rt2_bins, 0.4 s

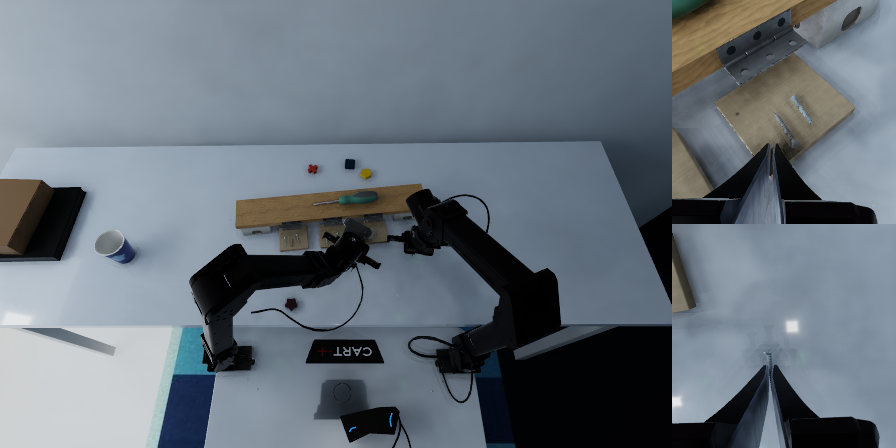R 269 -187 42, 15 10 -98, -5 -99 -11, 4. L 309 -53 21, 68 -44 -59, -55 -83 -2, 3. Camera -145 6 933, 49 1 -87, 1 -100 -1

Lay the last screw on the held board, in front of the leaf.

0 154 153 128 136 127 144 249 128 128 128 128 128 128 250
